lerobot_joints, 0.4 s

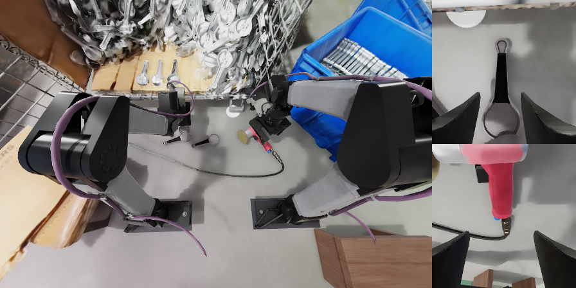R joints 4 109 63 -45 0 -26, 285 -214 89, -2 0 -100, 51 -86 -1, 78. L joints -8 114 46 22 -2 -2, 414 172 51, 69 -5 -73, -7 -100 -1, 49. Camera 74 11 641, 32 1 -95, -3 -100 -2
{"right_j1.pos": 4.2, "right_j2.pos": 109.3, "right_j3.pos": 63.4, "right_j4.pos": -45.2, "right_j5.pos": 0.0, "right_j6.pos": -26.4, "right_grip.pos": 90, "left_j1.pos": -7.7, "left_j2.pos": 114.1, "left_j3.pos": 46.0, "left_j4.pos": 21.5, "left_j5.pos": -2.5, "left_j6.pos": -2.3, "left_grip.pos": 56}

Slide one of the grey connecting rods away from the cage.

{"right_j1.pos": 4.2, "right_j2.pos": 109.3, "right_j3.pos": 63.4, "right_j4.pos": -45.1, "right_j5.pos": 0.0, "right_j6.pos": -26.4, "right_grip.pos": 90, "left_j1.pos": -7.5, "left_j2.pos": 118.2, "left_j3.pos": 47.1, "left_j4.pos": 24.5, "left_j5.pos": -2.1, "left_j6.pos": -2.2, "left_grip.pos": 55}
